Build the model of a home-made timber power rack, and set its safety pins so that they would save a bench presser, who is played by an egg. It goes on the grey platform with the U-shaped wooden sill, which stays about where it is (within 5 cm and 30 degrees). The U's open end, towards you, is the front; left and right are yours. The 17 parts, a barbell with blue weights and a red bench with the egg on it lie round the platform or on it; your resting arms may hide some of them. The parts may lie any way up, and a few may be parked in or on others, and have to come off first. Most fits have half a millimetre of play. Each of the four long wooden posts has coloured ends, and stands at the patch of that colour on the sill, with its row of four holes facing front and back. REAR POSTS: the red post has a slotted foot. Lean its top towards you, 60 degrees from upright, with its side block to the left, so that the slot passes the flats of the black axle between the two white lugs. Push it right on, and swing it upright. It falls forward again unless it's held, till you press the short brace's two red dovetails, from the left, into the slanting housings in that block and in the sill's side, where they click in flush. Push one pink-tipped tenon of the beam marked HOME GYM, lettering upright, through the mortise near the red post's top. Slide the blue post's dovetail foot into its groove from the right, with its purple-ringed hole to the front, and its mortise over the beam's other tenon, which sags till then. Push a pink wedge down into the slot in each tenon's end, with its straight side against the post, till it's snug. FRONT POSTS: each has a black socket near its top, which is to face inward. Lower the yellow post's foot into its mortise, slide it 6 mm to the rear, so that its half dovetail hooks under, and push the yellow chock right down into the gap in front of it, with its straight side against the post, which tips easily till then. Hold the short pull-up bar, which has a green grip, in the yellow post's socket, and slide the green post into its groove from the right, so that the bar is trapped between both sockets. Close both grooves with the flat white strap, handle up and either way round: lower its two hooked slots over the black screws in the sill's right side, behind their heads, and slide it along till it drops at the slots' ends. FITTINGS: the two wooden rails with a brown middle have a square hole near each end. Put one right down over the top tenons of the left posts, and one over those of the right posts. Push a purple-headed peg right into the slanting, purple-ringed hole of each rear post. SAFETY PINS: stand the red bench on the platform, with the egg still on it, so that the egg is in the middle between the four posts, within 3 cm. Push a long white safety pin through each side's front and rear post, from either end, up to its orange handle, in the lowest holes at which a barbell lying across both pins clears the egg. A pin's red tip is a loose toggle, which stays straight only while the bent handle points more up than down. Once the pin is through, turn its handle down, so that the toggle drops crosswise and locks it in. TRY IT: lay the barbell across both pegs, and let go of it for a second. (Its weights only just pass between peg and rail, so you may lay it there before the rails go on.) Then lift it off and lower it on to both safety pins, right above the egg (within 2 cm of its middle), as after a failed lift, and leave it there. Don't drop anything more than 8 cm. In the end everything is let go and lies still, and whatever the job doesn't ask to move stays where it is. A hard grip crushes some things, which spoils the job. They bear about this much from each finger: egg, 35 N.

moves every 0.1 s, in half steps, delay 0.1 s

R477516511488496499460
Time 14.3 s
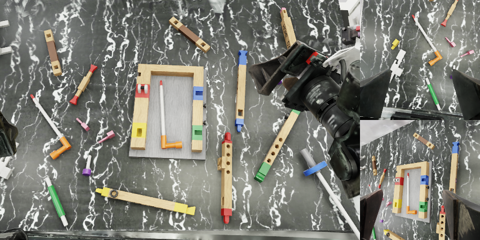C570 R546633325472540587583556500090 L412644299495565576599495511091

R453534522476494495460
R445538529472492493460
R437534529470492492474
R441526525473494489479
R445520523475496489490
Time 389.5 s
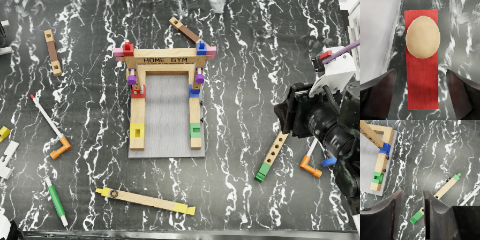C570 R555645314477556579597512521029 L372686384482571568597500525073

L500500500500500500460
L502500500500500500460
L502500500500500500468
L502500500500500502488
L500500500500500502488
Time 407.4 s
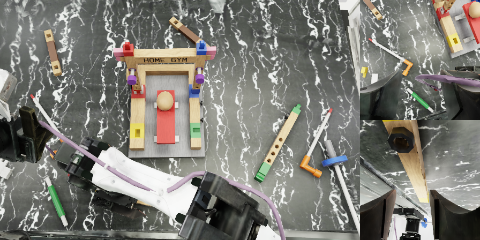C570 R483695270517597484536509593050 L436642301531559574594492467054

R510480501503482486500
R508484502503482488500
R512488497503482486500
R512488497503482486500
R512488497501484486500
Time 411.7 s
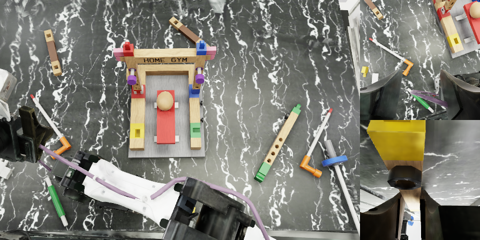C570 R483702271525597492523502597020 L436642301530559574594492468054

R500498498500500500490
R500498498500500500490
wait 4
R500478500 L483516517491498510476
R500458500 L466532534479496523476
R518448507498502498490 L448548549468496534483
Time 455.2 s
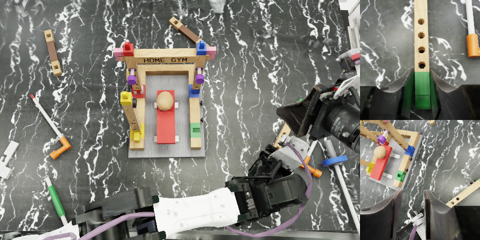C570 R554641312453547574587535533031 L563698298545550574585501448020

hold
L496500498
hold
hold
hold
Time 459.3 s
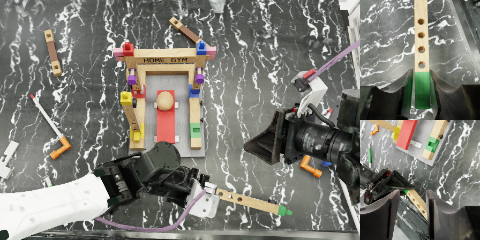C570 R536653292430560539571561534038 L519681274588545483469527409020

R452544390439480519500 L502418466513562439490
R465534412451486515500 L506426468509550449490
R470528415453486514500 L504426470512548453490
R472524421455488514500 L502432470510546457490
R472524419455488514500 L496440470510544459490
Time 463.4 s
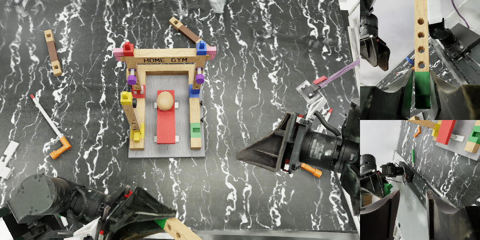C570 R532638293417535542548584525038 L499638257595492471482562424020

R538386624546514506500 L502416572486444471490
R536396616544512504500 L504410574486448471490
R534406608542508502500 L504402572488452469490
R531414599538508500500 L504396570490456468490
R529422599538506498500 L504400572488460469490
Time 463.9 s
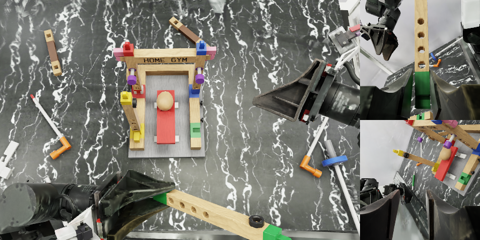C570 R538625313418524552547581536038 L500625267597478496510557419020

R525426601538506498500 L508406574486460471490
R523432601538504498500 L508410574487462473490
R520444573530504496500 L510414578485462473490
R516452545526504497500 L512418581483464473490
R513458521520506497500 L514418581483464473490
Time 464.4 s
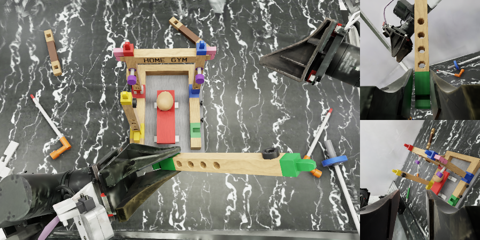C570 R540620327418518555546577544038 L504612279593467515531549418020

R511460515518506497500 L518430587481464473490
R513462513516506497500 L521438591479464475490
R513464513516506495500 L523444593479466475490
R511468511514506495500 L512456572483472479490
R508476510512504497500 L514464571483474481490
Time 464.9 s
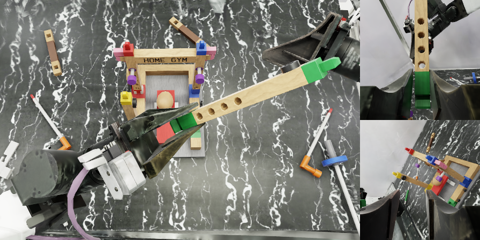C570 R541616328419514556547574549038 L511604295586463535548534419020

R504490506506504498500 L518472573483474481490
R504500504 L530472587481474481490
L522480569485478485490
L518492569485478487490
L518498569485480487490
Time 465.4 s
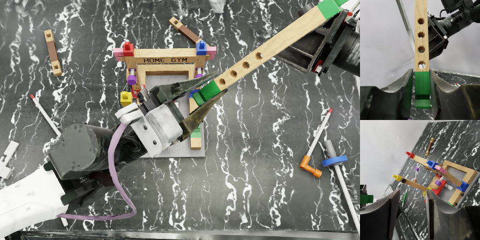C570 R541615329419514557548572550038 L518604305581464545555525421020

L528502581483478487490
L519502567485482489490
L517512563485482489490
L517514561487484489490
L524516569485482489490
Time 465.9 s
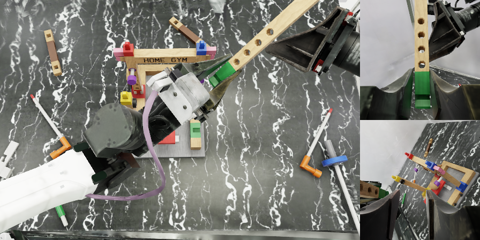C570 R541615329420514558548572549038 L526609316578467554561516422020

L519518559488484491490
L513518549490486493490
L504508540492488492490
L504502538494488492490
L502504536494488492490
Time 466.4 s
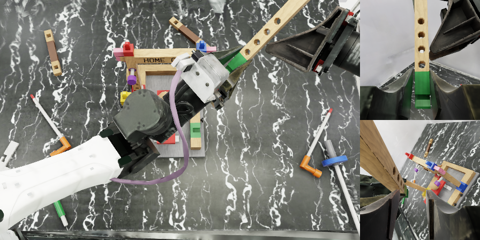C570 R541615329420514558548572550038 L532616325575471560564509424020

L502508532496490494490
L499508528496490496490
L497502526498490496490
L495496526498490494490
L495496524498490494490
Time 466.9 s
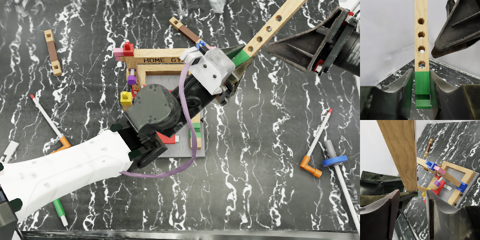C570 R541615329420514558548572550038 L533619327574473561565508424020

L497500526498490494490
L495498522498490496490
L493494518500492496490
L489488515500492496490
L487484513502492496490
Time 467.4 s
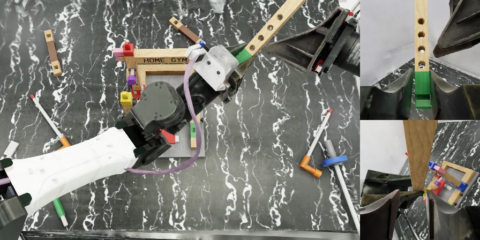C570 R541615329420514558548572549038 L534621329574475562566506425020

L489484513502492496490
L489484513502492496490
L489486511502492496490
L490490508502494496490
L494494504
L498492500
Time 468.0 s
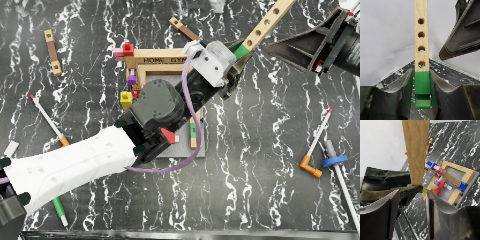C570 R541615329420514558548572549038 L533620331571474565569505427020

L500492498
L500494498
L500494498
L500494498
L502496498
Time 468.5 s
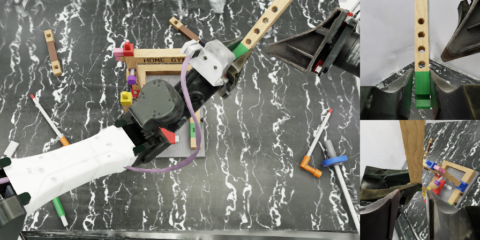C570 R541615329420514558548572549038 L533619331571473565569505428020

hold
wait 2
R488500509
R479502517
R471502523
R471502529502500498500
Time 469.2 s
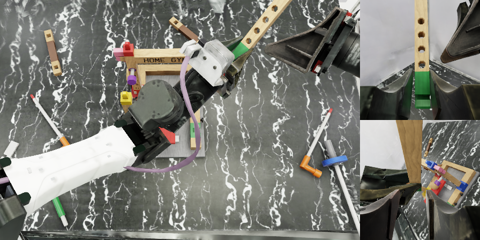C570 R540616329419515557548572550038 L533619331570472565569505428020

R480502531
R486498533
R486490531
R483484529506504500500
R483482529506502502500
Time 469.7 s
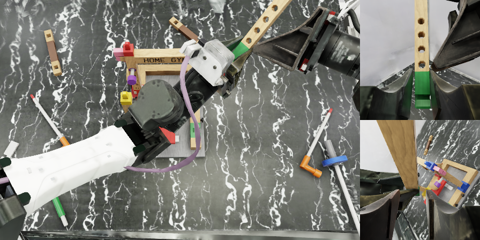C570 R536619331419517556549573548038 L533619331570472565569505428020

R484482531506504502500
R484480531506504502500
R487478529506504502500
R491476524506502502500
R495476522506502502500
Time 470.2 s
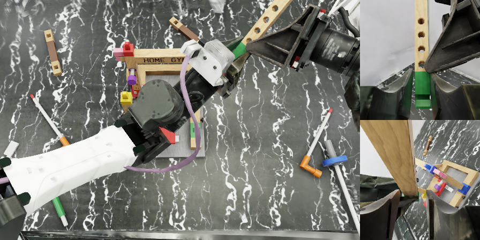C570 R534620333419517557549573548038 L533619331571472565569505427020

R495474520508502502500
R495474518508502502500
R495474518508502502500
R497476516506502502500
R499484510
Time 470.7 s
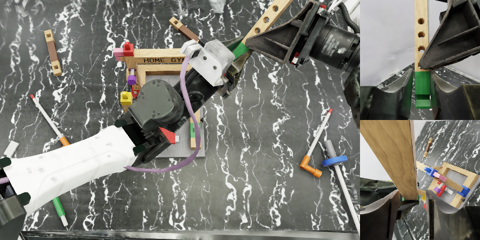C570 R534617335420515557549572549038 L533619331571472565569505427020

R500494504
hold
hold
hold
hold
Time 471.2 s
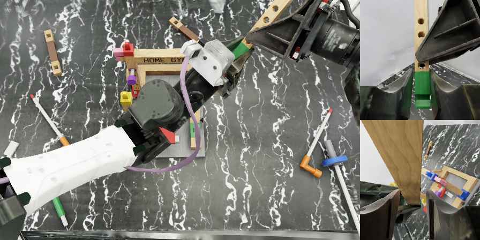C570 R534616336420514558549572549038 L533619331571472565569505427020

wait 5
R500502500500500500470
R498502500500500500470
R500502500500500500479
R500504500500500500490
R500502500500500500490
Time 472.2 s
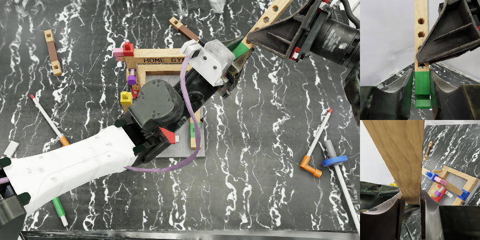C570 R534616336420514558549572549020 L533619331571472565569505427020

R500502500500500500490
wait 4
L498500502500500500514
L498500502500498500511
L498500502500500500509
hold
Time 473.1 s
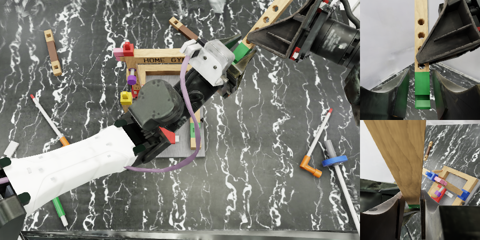C570 R534616336420514558549572549020 L533619331571472565569505427031

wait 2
L492506490
L483510481
L475514473
L464518466
L456498462
L454478458
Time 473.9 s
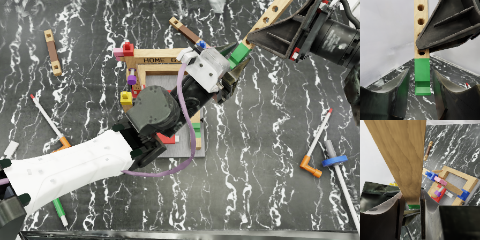C570 R534616336420514558549572549020 L530624329571475566569505427030

L452460454504498494500
L452454452
L434448457490496499500
L416448466476494501500
L403466475460490504500
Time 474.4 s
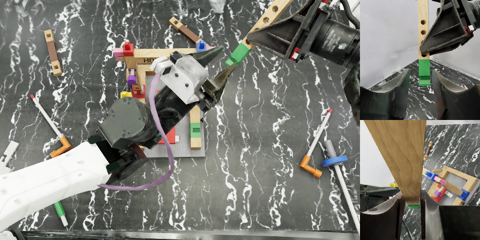C570 R534616336420514558549572549020 L521613322571471565568504427030

L397492479450488507500
L422530494452488510500
L426562496445488515500
L425576492441488515500
L435568491449488513500
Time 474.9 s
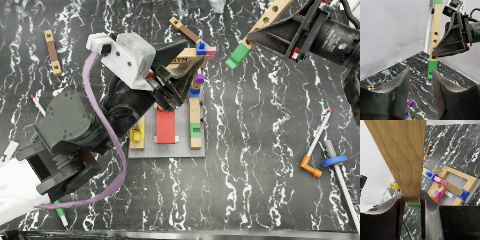C570 R534616336420514558549572549020 L504607318567488573572487432030

L423554482452484508500
L419552476452484506500
L427554482456484506500
L421560480454482506500
L421568476452480506500
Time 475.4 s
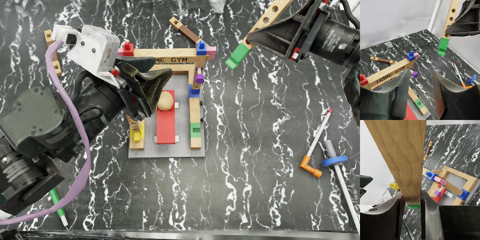C570 R534616336420514558549572549020 L493610315563503578576475440030

L429568478456482508500
L425574474456480508500
L422578470456478508500
L428578472458480508500
L424588468456478510500
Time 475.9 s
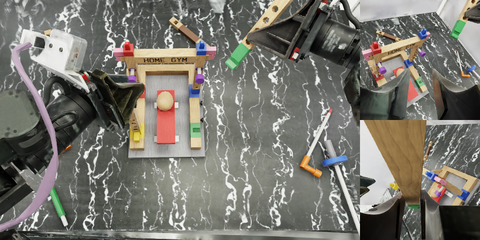C570 R534616336420514558549572549020 L481617310556521580581464453030

L424598466454476510500
L430602467457478512500
L428608466455476512500
L426610466455474514500
L430606466457476514500
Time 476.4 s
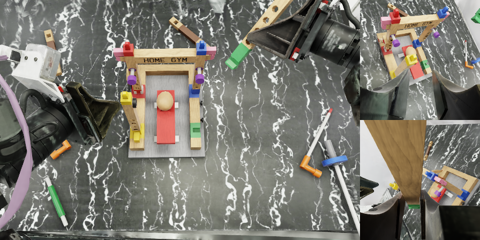C570 R534616336420514558549572549020 L470626305547538580585458469030

L428610462457474514500
L428610460457474514500
L432606461459474514500
L432606459459474516500
L432608457459474516500
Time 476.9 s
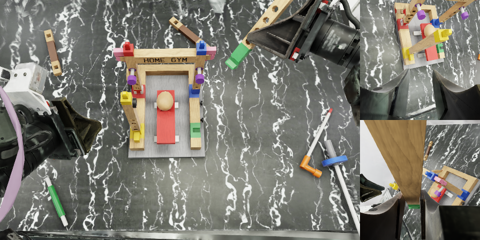C570 R534616336420514558549572549020 L460639300536555575590457488030

L434604457461476516500
L432606455459474518500
L433606451459474518500
L438602453461476518500
L435606449461474518500
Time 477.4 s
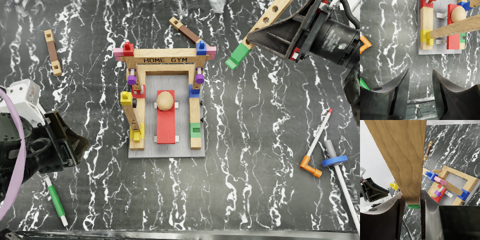C570 R534616336420514558549572549020 L451653294524571567592462507030

L433604447461474518500
L437598447463476518500
L435600443461476520500
L437600441459476520500
L439598441461478520500
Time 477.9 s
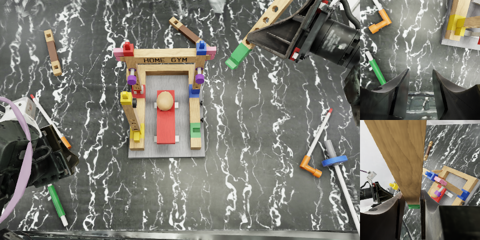C570 R534616336420514558549572549020 L443666288512582555593471524030

L437598437459478522500
L439594433461480522500
L441592433461480522500
L451574442467484518500
L455564446471486518500
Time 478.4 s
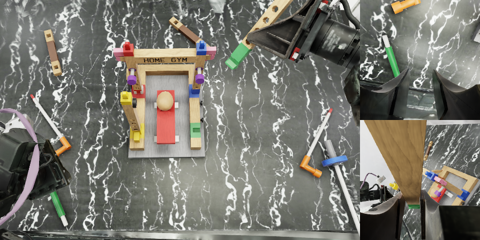C570 R534616336420514558549572549020 L436679281501591541591482537030

L459556450473488517500
L461556448473490517500
L459554448473490517500
L462548452477490515500
L462544454479490515500
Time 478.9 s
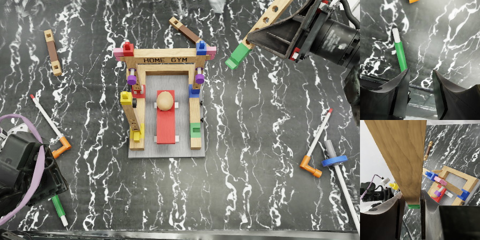C570 R534617336420514558549572549020 L433685278497594534590488542030

L466540456479492515500
L468538456479492515500
L468538456479492515500
L466538456481492515500
L468532460483492513500
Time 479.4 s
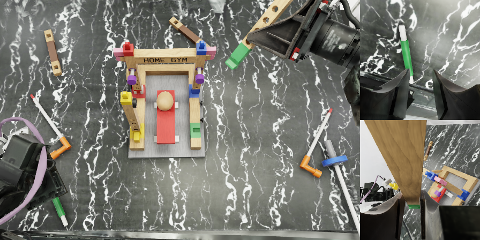C570 R534617336420514558549572549020 L432688276494595529590492544030

L470528463485494513500
L474522467487494511500
L474522467487496511500
L474522467487496511500
L476522465487496511500
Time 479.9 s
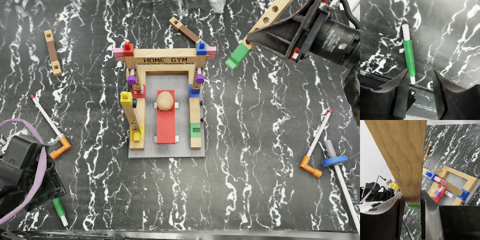C570 R534617336420514558549572549020 L431689275493596528589493545030

L478520469489498511500
L483512477490498508500
L489504489496498506500
L494500494
hold
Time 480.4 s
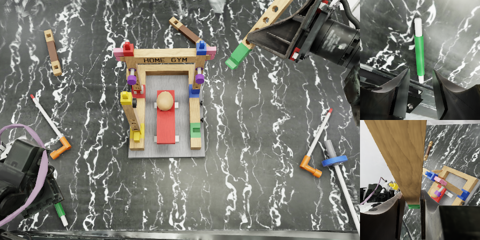C570 R534617336420514558549572549020 L428691271488597523588500547030

hold
hold
hold
hold
L502500502500500500514
L502500502500500500514
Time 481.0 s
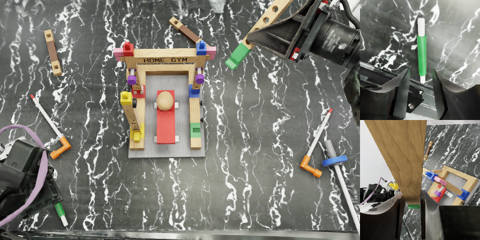C570 R534617336420514558549572549020 L428691271488597522588500547033

L502500502500500500511
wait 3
L500510502
L498522504
L496530506
L499532510
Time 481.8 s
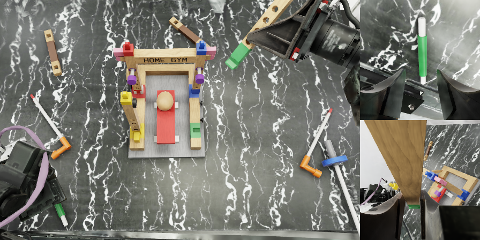C570 R534617336420514558549572549020 L427693270487597521588501547044

L501522514
L501518516
L501516516
L499514514
L499516512
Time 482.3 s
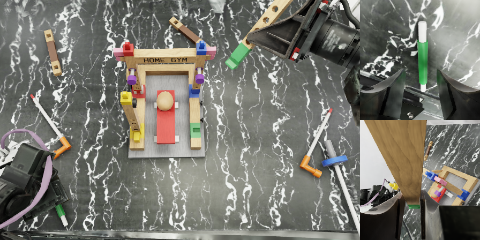C570 R534617336420514558549572549020 L427697271487597522588501548044

L499518512
L499516510
L499512510
L501504510
L501502510
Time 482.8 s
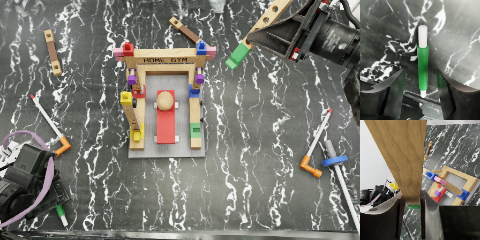C570 R534617336420514558549572549020 L427699272487597522588500548044

L498502508
L498502506
L498502504
hold
hold
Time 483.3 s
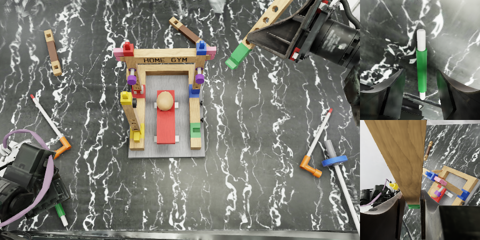C570 R534617336420514558549572549020 L427700273488597523588500547044

L502500500500502500461
L502500500498502500461
L502500500498502500473
L502500500500500500493
L502500500500500500493
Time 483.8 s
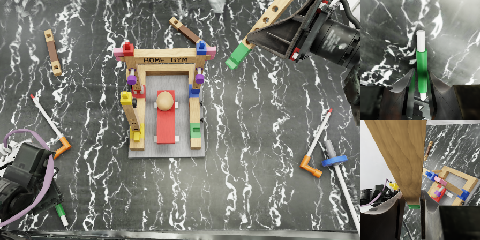C570 R534617336420514558549572549020 L427700273488597523588500547013

L502500500500500500493
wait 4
R490528491504490494490 L500482500
R479556481507478488490 L500464500
R477562479507476488490 L500460500
R472570467513470483490 L500440506500506504490
R472576459517470479490 L500430508500512508490
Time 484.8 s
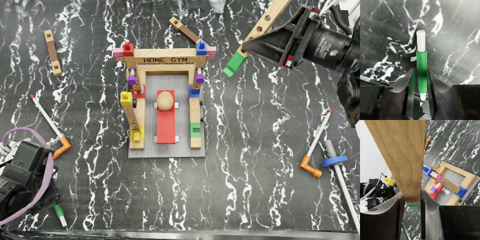C570 R532624334417518553549569554020 L427697273487597522588501547013

R474570457517472479490 L500428508498514508490
R476570453519472477490 L499418510499522514490
R480564453521472477490 L496414508497528518490
R483560451523474479490 L496410508497532520490
R483558449523474479490 L499406510497536520490
